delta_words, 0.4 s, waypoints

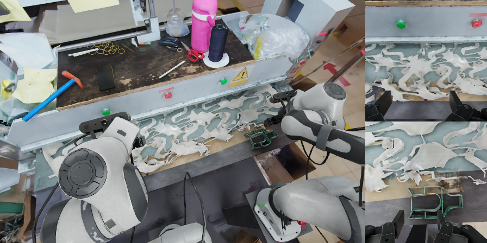R 439 764 410, -8 98 20, 96 2 26, 54. L -199 563 220, -15 87 47, 95 0 31, 88. Camera 1010, 0 88 48, 100 0 0

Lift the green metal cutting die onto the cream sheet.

R right 51 down 141 away 13 tipnear 11 tipright 4 close 18
